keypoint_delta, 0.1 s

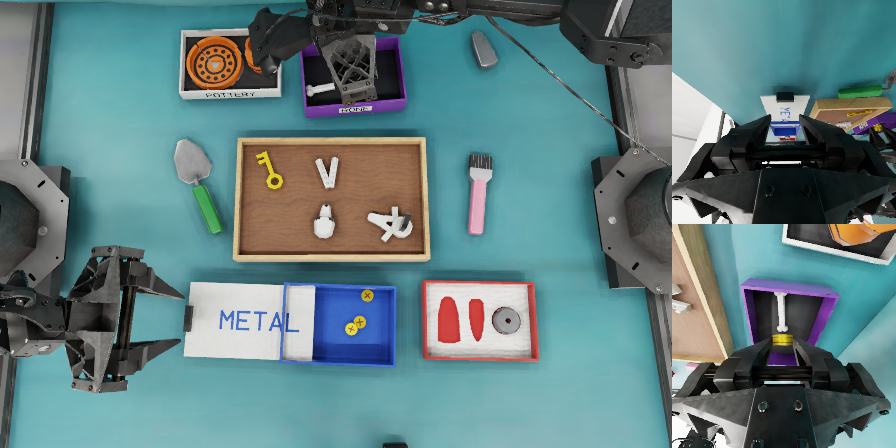R 30 640 356, 16 99 1, -17 2 99, 32. L -206 586 1, 50 87 -3, 4 1 100, 47. Camera 673, 0 98 20, 100 0 0

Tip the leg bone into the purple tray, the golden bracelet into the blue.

R500496500494501531504500468 L500500500500500505500500496
